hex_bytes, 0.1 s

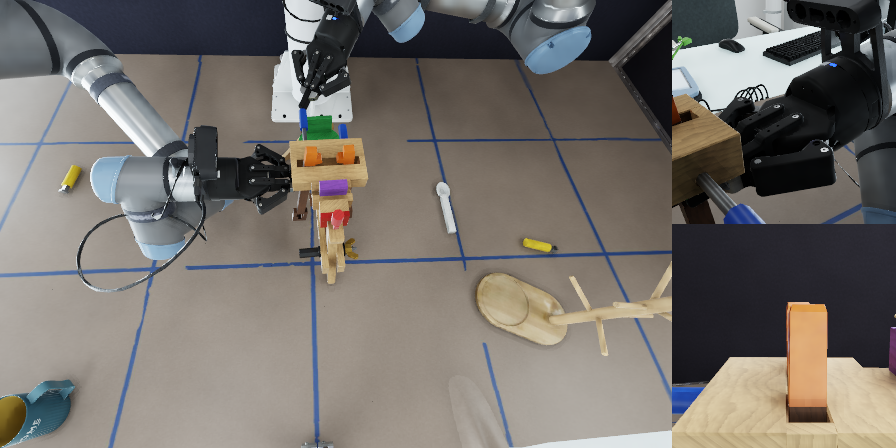R -40 446 296, 98 14 14, 12 10 -99, 15. L -42 403 441, -43 50 -75, -87 -1 49, 0. Camera 703, 4 91 41, 100 -5 0

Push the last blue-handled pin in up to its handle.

800800800800800800FF98057F480E800800800FEB
